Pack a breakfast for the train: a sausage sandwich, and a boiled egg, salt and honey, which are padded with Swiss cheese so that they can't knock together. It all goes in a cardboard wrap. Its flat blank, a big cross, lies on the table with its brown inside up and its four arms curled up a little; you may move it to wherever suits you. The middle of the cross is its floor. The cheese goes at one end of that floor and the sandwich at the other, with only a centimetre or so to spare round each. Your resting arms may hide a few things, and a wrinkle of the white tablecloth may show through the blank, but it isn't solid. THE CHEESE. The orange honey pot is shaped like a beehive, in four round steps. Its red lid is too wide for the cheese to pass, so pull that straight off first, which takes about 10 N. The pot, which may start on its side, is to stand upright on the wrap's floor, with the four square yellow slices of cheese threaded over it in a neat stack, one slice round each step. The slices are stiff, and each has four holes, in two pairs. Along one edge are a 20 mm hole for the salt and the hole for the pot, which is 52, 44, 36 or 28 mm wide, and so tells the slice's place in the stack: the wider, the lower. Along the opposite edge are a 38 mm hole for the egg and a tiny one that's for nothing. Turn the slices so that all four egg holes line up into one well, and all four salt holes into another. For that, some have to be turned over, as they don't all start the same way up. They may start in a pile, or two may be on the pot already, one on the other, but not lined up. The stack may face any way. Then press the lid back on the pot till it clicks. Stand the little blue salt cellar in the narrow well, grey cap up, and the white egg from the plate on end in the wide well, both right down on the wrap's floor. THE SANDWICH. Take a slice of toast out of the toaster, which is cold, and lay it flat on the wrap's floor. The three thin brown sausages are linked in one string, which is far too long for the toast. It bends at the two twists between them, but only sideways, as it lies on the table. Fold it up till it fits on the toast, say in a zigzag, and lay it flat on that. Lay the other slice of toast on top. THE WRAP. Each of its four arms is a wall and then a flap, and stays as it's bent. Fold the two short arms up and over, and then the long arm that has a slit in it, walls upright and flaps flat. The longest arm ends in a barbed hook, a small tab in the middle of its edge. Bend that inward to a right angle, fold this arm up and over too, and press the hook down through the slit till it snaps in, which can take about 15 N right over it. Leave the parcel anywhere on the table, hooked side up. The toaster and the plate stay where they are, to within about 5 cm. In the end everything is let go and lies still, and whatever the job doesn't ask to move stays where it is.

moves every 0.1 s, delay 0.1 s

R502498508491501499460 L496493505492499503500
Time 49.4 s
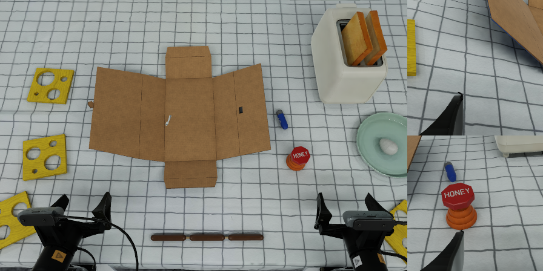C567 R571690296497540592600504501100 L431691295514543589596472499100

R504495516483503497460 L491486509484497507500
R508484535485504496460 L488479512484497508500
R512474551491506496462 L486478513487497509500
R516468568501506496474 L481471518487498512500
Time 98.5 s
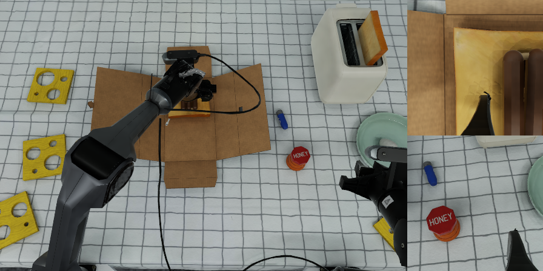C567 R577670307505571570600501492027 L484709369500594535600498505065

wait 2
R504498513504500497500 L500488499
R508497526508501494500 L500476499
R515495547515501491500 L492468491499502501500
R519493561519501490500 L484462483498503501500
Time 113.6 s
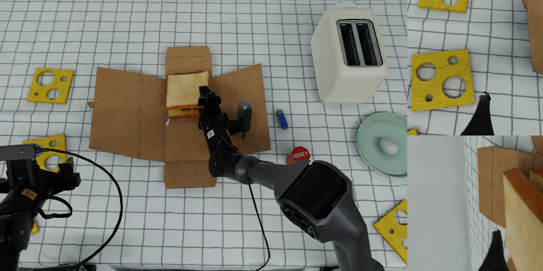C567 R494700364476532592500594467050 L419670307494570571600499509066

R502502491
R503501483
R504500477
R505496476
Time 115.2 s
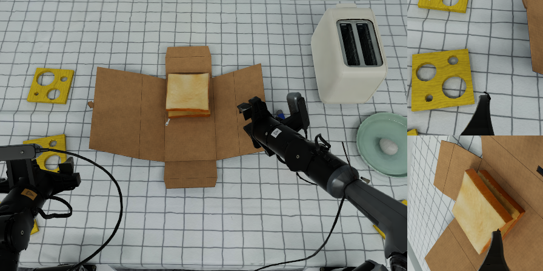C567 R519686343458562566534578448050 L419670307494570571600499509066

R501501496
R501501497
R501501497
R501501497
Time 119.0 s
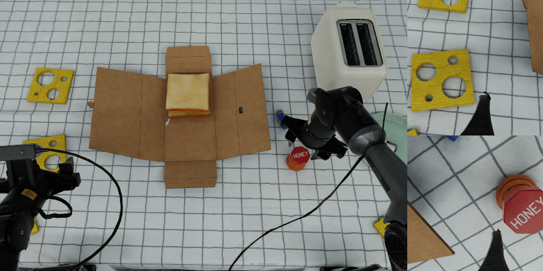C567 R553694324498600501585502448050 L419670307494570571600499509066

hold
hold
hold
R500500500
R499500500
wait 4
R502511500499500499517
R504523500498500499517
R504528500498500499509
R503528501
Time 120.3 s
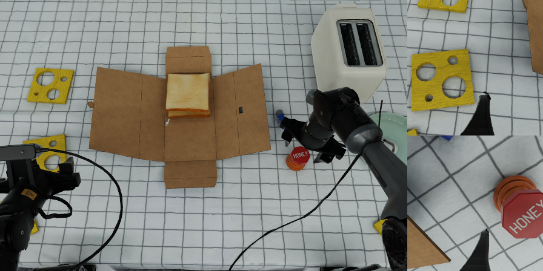C567 R553697324499600499585500448066 L419670307494570571600499509066

R502523502
R502520502
R501514502
R501508502
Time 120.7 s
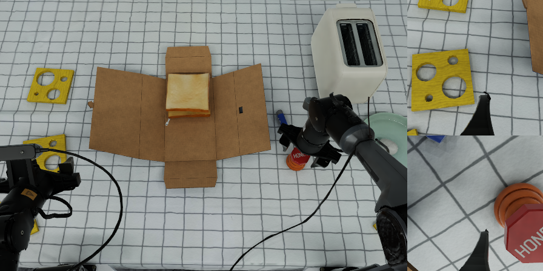C567 R553704324500600498585499447067 L419670307494570571600499509066

R501504501
R501503500
R501502500
R502502500
R501502500
R501502500
R501502500
R501502500
R501502500
R501502501
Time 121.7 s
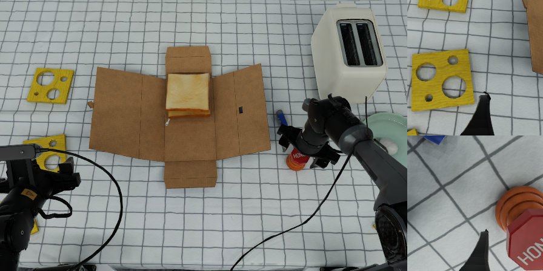C567 R554706324499600498585500447067 L419670307494570571600499509066

hold
hold
hold
hold
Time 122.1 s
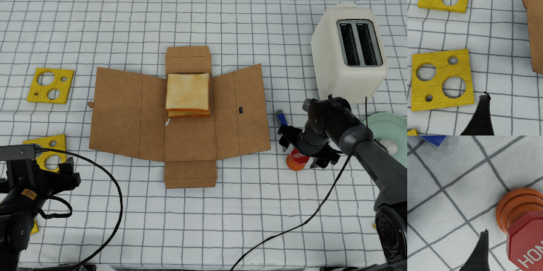C567 R554706324499600499585500447067 L419670307494570571600499509066

R501500500500499500460
R500500499500499500460
R500500500500499500460
R500500500500500500460
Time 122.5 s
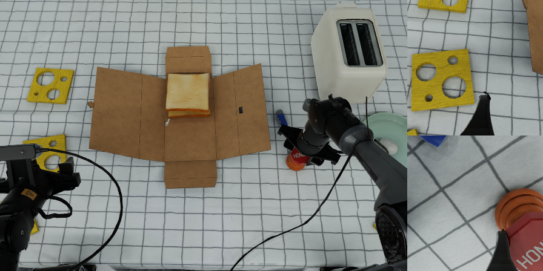C567 R554706324499600499585500448043 L419670307494570571600499509066

R500500500500500500460
R500500500500500500460
R500486500501500501490
R500472500502500501490
R500460500503500501490
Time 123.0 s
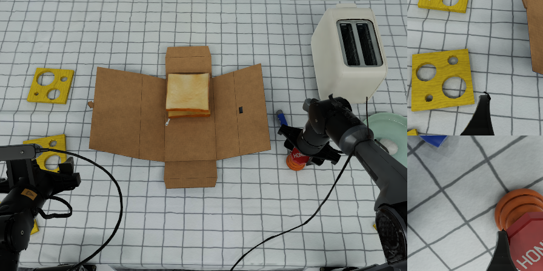C567 R554705324499600499585500448043 L419670307494570571600499509066

R499453499504500501490
R499466499
R499480498
R499490499
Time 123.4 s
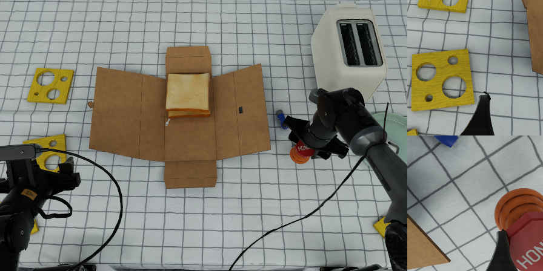C567 R554694325498600503585503448043 L419670307494570571600499509066

R499493499
R499493500
R499493500
R499493500
R499493500
R499493500
R499494500
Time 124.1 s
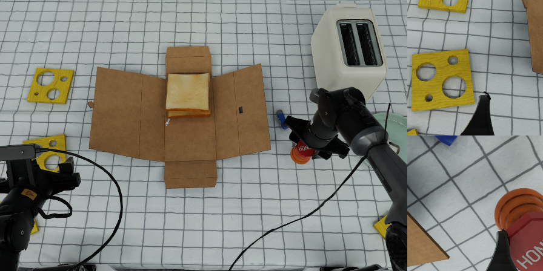C567 R554694324499600502585502448043 L419670307494570571600499509066

R499496500
R499498500
hold
hold
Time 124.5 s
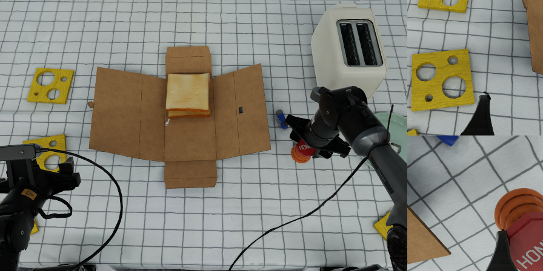C567 R554692324498600503585503448043 L419670307494570571600499509066

hold
R488492507505498502490 L515500505506508499509
R476484514511497504490 L531500509512516499509
R456470524519496508490 L556500516518526497505
R443461533525495512490 L572500521521533496500
R434454538527496515490 L582498524521534496500
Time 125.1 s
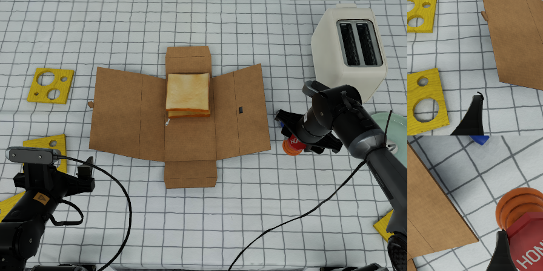C567 R546687328494599514587512452043 L431671310511561579599498488074

R432452539527496517490 L585498525519532497500
R441459533522498516490 L586499526516526499500
R451466528517499514490 L586500526516522502500
R470481519510500508490 L585500526517515505500
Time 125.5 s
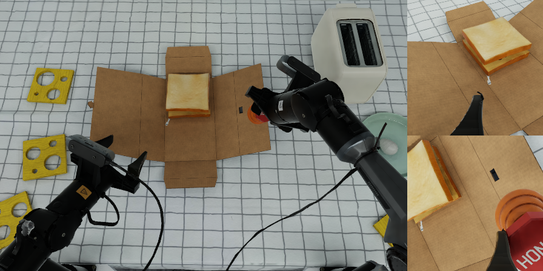C567 R526672339478589539585538463043 L460672317542544579588501452074

R485493512505500504490 L584497527520509507500
R494500507 L582495529523501510500
R497502505 L582495529525497511500
R497501505 L578494527526491511500
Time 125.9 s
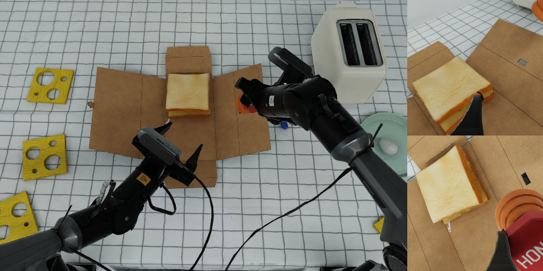C567 R521669341473586544583543465043 L489674325549533581580519443074

R497501505 L574495526526487510500
R498501505 L555496525520487507500
R498502506 L536498526514490504500
R498502506 L517499518507494502500
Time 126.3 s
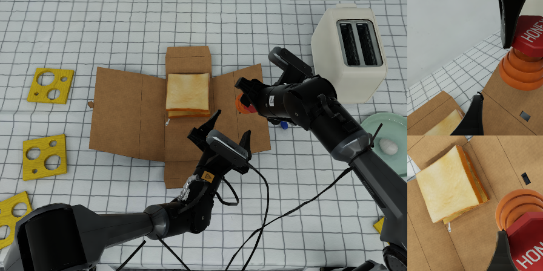C567 R521669341473586544583543465043 L512674334537515591582541460074

R497501505 L507499510503497501500
R497502505 L502500505
R498502505 L500500504
R498502505 L500500503
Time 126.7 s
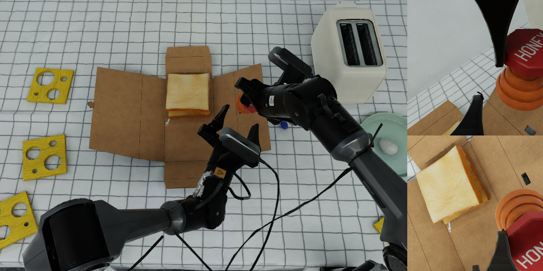C567 R521668341473586544583543465043 L515673336534512593582544464074

R498502505 L500500503
R498502505 L500500503
R498502505 L500500503
R498502505 L500500503
R497502505 L500500503
R497502505 L500500502
R498502504
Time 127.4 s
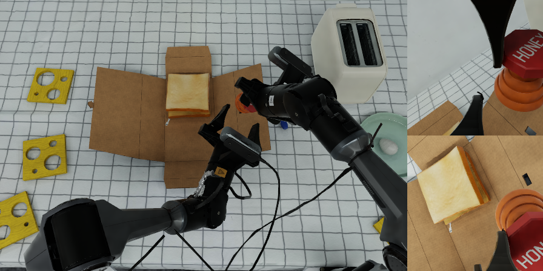C567 R520668342473586544583544465043 L516673337534512593582544464074

R499502504
R499502503
R499501503
R499501502
